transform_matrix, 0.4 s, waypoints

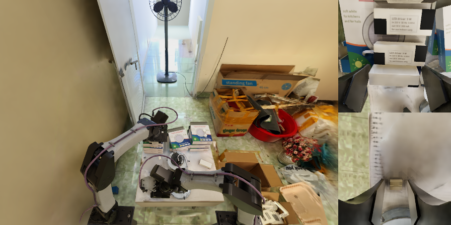R 112 78 17, -6 51 -86, 99 12 0, 36. L 365 124 132, 49 5 -87, 4 -100 -3, 85. Camera -77 23 837, 69 3 -72, 4 -100 0
right matrix: -0.107 0.992 -0.059 0.112 0.854 0.122 0.506 0.078 0.509 0.004 -0.861 0.017; gripper: 0.036
left matrix: 0.873 0.036 0.487 0.365 0.015 -0.999 0.048 0.124 0.488 -0.035 -0.872 0.132; gripper: 0.085

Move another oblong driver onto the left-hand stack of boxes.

right matrix: -0.104 0.993 -0.062 0.112 0.867 0.121 0.483 0.075 0.487 -0.004 -0.873 0.013; gripper: 0.003
left matrix: 0.868 0.026 0.497 0.363 0.021 -1.000 0.015 0.121 0.497 -0.003 -0.868 0.163; gripper: 0.086
